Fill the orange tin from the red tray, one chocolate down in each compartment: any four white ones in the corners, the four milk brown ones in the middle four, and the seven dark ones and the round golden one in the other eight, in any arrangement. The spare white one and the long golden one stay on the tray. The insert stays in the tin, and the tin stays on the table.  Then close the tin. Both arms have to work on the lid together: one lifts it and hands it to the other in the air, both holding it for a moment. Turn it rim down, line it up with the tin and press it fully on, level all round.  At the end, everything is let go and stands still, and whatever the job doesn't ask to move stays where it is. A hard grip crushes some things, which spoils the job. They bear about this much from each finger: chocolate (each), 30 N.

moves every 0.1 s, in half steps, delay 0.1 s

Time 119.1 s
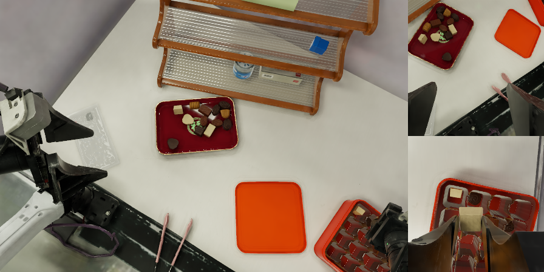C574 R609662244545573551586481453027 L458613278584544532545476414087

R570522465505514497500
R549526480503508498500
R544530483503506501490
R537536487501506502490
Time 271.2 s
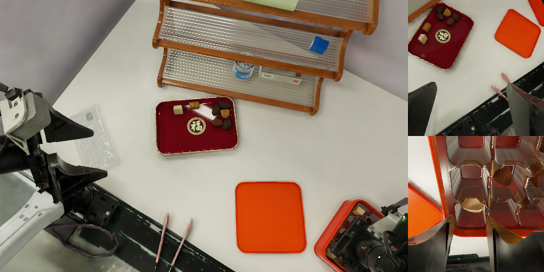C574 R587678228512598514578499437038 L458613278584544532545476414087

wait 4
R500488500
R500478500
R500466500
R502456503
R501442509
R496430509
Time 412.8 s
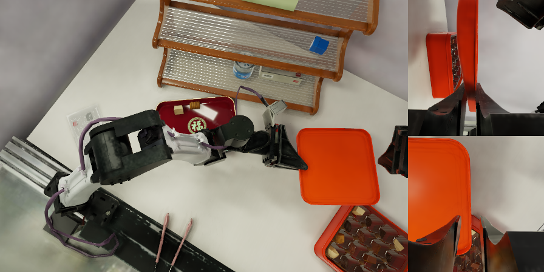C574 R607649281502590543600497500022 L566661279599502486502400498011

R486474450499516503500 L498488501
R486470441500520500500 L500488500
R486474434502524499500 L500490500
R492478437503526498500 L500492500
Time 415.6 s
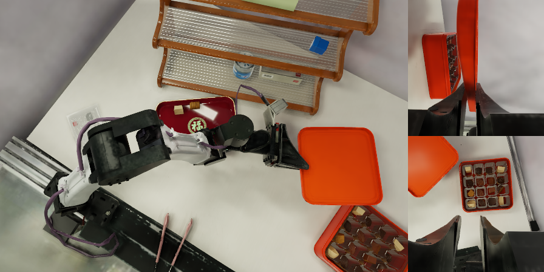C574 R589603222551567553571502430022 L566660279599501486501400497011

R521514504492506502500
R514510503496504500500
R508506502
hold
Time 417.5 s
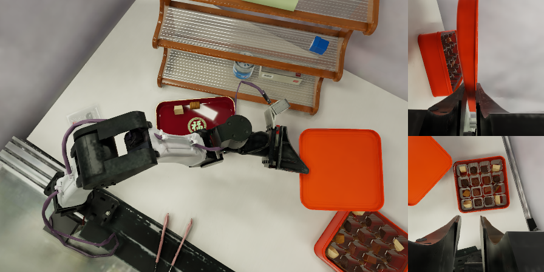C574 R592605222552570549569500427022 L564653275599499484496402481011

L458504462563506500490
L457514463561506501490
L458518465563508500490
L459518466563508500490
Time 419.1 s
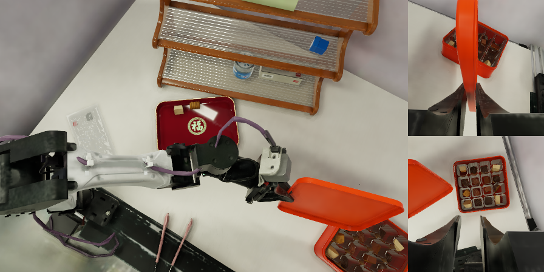C574 R592605222552570549569500427022 L551642258595506469471476407011

L514514489563512488490
L523506488561512484490
L531508489561514484490
L536516490561512484490
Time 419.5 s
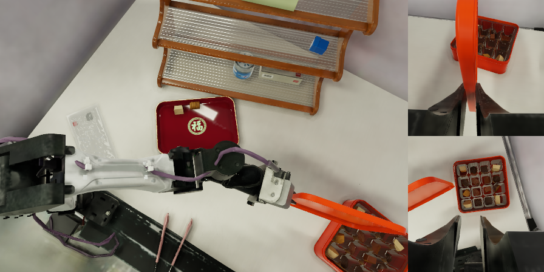C574 R592605222552570549569500427022 L553641256594508466465504406011

L541530491560512487490
L547548488560512492490
L553560487560512494490
L556560488560512494490
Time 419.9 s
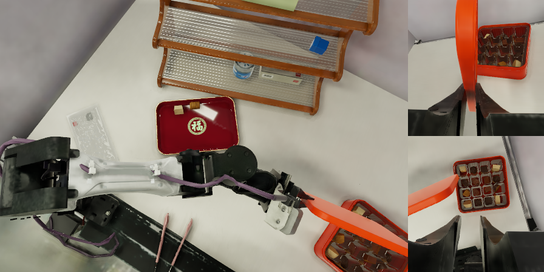C574 R592605222552570549569500427022 L559637254592507463462534414011

L560558487559512493490
L560558487558514491490
L563560485558514488490
L566566481558514488490
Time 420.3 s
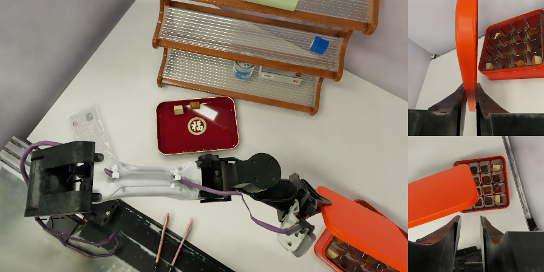C574 R592605222552570549569500427022 L568638252591510460462558428011

L565570477558514488490
L566572474557516489490
L567574471557516489490
L567576471558516488490
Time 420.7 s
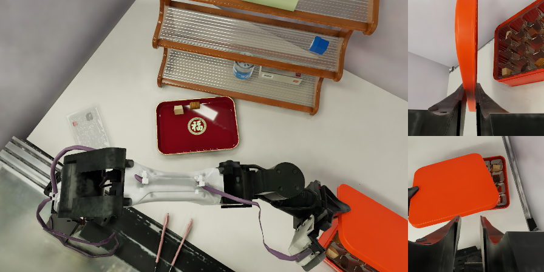C574 R592605222552570549569500427022 L578641249589512457465578449011

L563582469556516488490
L559588467556516488490
L540582474541512494490
L535580477537512496490
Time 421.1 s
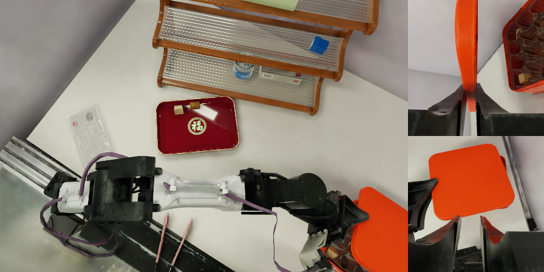C574 R592605222552570549569500427022 L588646244588514454471592472011

L529574478533510497490
L533566480532510495490
L524568481525508499490
L519574481522508501490
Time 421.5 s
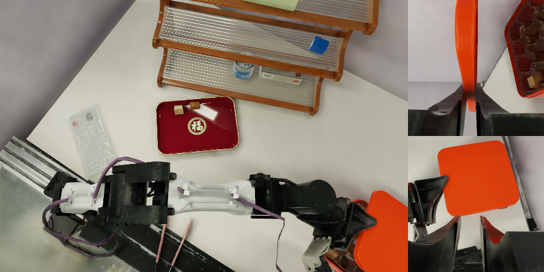C574 R592605222552570549569500427022 L593648242587515453477596487011

L516574484518508503490
L517570485518508503490
L516570484516506504490
L515568482515508505490
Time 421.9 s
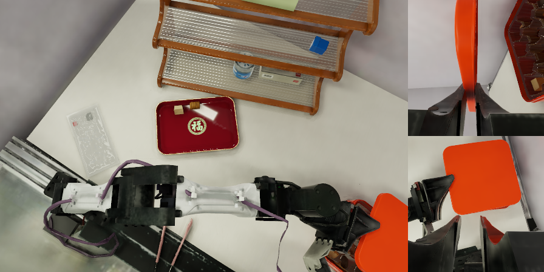C574 R592605222552570549569500427022 L595651241586516452480598496011

L514570480515508505490
L511568484513506506490
L504568488510506508490
L502566492505504509490
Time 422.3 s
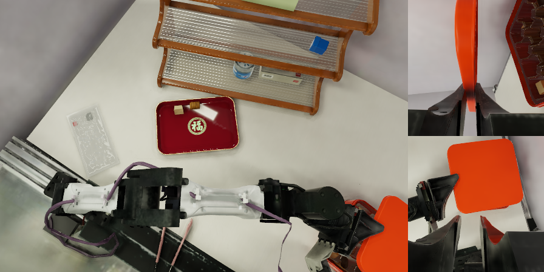C574 R592605222552570549569500427022 L597652239586517451482598502011

L500562493503504510490
L500560493503504510490
L500560493502504511490
L500556493501504509490
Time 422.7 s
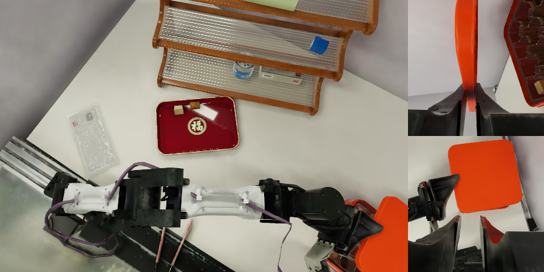C574 R592605222552570549569500427022 L598654239586518451482598504011

L499540494500502507490
L498516492
L499494494
L500488496
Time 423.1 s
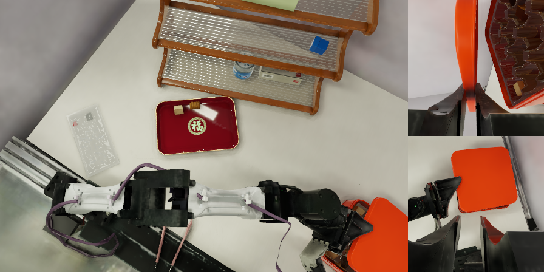C574 R592605222552570549569500427022 L598661239584522451477597504011

L499488498
L498488501
L499488503
L499488503
L499490503
L499490503
L499490503
L500490500
L500490500
L498492501
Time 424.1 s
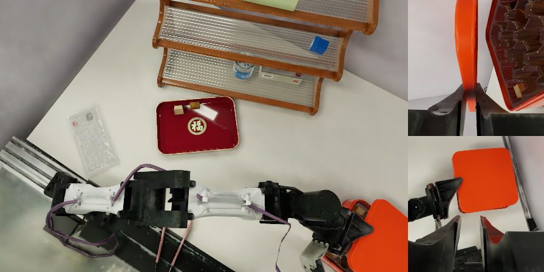C574 R592605222552570549569500427022 L597661238584522451478597504011

L499492503
L498494501
L498494501
L498496501
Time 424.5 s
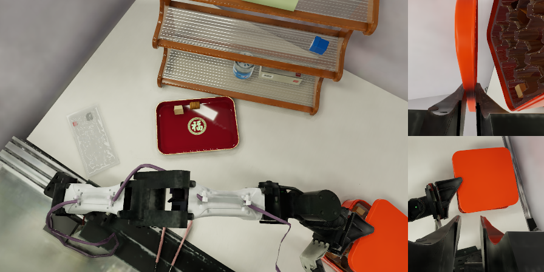C574 R592605222552570549569500427022 L598661238584521451478597504011

L498494501
L500492500
L501492502
L501492502
L500492500
L502496503499502498490
L504502507
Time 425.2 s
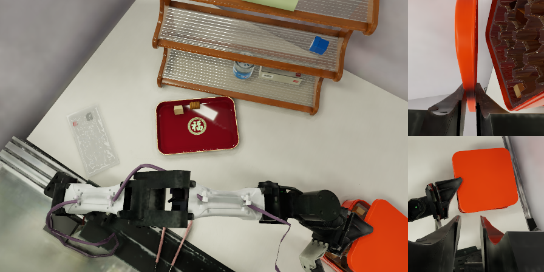C574 R592605222552570549569500427022 L597661238584521450478597504011

L505508509498504497490
L507512508496504498490
L508518509495504496490
L510526513496504498490
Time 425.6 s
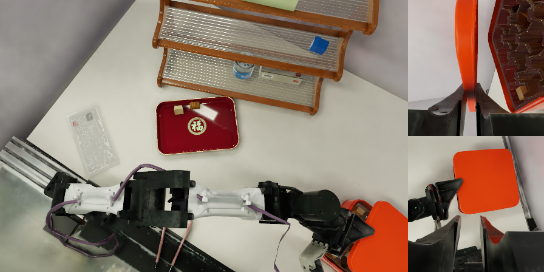C574 R592605222552570549569500427022 L597660237583520449479598504011

L509534515
L510546513
L509554511
L509562507
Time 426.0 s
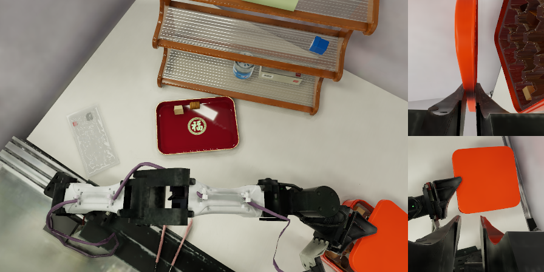C574 R592605222552570549569500427022 L597658238583516447483598503011

L509566507
L510568508500500507490
L507570508498500508490
L507570508498500508490
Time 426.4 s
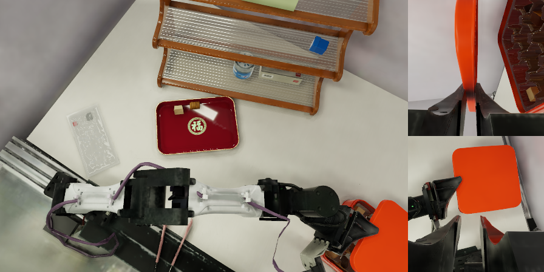C574 R592605222552570549569500427022 L598657238583515447484599503011

L508568509498500508490
L508570509499498510490
L508568509499498510490
L505550509500498507490
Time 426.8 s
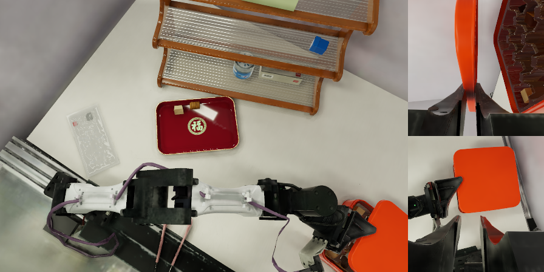C574 R592605222552570549569500427022 L598661238583516446483599503011

L503520505
L503494501
L502480499
L502484499
